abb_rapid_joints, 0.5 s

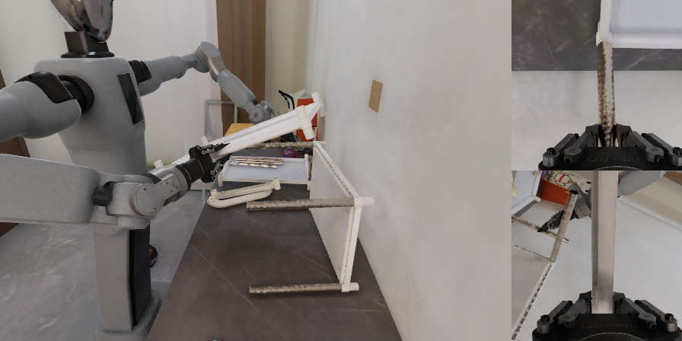R joints -128 4 65 121 -52 15 38, 400 -149 389, 48 88 7, -39 14 91, 21. L joints 140 35 -65 -89 61 5 22, 696 374 182, 80 0 -60, 0 100 0, 21. Camera 514 -856 646, -5 91 -41, 100 6 0
T_ROB_R: MoveAbsJ [-128.2,3.8,64.7,120.9,-51.5,15.5,37.6], vmax, fine, tool0;
T_ROB_R: g_MoveTo 21.3;
T_ROB_L: MoveAbsJ [139.8,34.9,-64.8,-89.1,60.5,5.2,21.6], vmax, fine, tool0;
T_ROB_L: g_MoveTo 21.1;

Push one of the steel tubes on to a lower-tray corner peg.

T_ROB_R: g_MoveTo 0.0;
T_ROB_L: MoveAbsJ [141.2,35.0,-64.5,-89.2,60.7,6.1,21.3], vmax, fine, tool0;
T_ROB_L: g_MoveTo 0.0;
